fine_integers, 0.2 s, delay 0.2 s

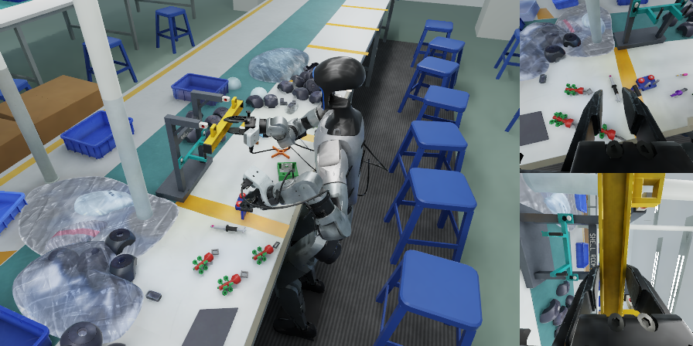R 355 19 274, 98 22 1, -1 2 100, 32. L 213 267 191, 79 -19 -59, -24 -97 0, 24. Camera -34 966 893, 22 -75 -63, -96 -28 0
35472,1919,27401,10705,13708,13598,3194,21349,26684,19055,26865,-3278,13722,2395

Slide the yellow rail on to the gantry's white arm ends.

35703,2231,28667,10613,13284,13719,0,21339,26704,19033,26865,-3278,13722,2400
